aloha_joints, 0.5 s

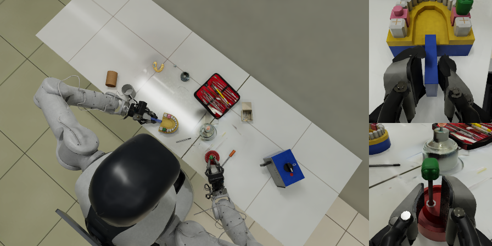R joints -32 -24 -31 -99 -37 8 -56, 310 -158 60, 62 79 -1, 79 -62 0, 17. L joints 44 -22 11 -91 56 -13 46, 285 198 30, 36 -90 -26, -93 -37 1, 13. Camera 172 -92 1348, 15 12 -98, 64 -77 0
[0.772, -0.378, 0.184, -1.583, 0.970, -0.235, 0.805, 0.11, -0.566, -0.411, -0.535, -1.729, -0.652, 0.139, -0.978, 0.14]

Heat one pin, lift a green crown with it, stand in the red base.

[0.772, -0.378, 0.184, -1.583, 0.970, -0.235, 0.805, 0.00, -0.574, -0.300, -0.563, -1.806, -0.664, 0.143, -0.955, 0.16]
